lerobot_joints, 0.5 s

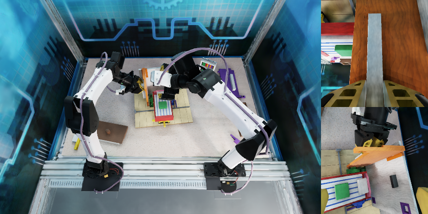R joints 41 91 99 -50 -10 -50, 309 4 323, 43 62 -66, 86 -8 50, 92. L joints -12 108 94 -59 42 -114, 382 106 185, 7 -70 -71, 100 9 0, 16. Camera -152 -7 942, 48 2 -88, 0 -100 -2
{"right_j1.pos": 40.9, "right_j2.pos": 90.7, "right_j3.pos": 99.0, "right_j4.pos": -50.1, "right_j5.pos": -10.2, "right_j6.pos": -49.8, "right_grip.pos": 99, "left_j1.pos": -11.9, "left_j2.pos": 108.3, "left_j3.pos": 94.4, "left_j4.pos": -59.1, "left_j5.pos": 42.4, "left_j6.pos": -114.2, "left_grip.pos": 17}

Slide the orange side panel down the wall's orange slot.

{"right_j1.pos": 40.9, "right_j2.pos": 90.7, "right_j3.pos": 99.0, "right_j4.pos": -50.1, "right_j5.pos": -10.2, "right_j6.pos": -49.8, "right_grip.pos": 100, "left_j1.pos": -11.8, "left_j2.pos": 107.8, "left_j3.pos": 91.9, "left_j4.pos": -56.5, "left_j5.pos": 42.7, "left_j6.pos": -115.0, "left_grip.pos": 0}
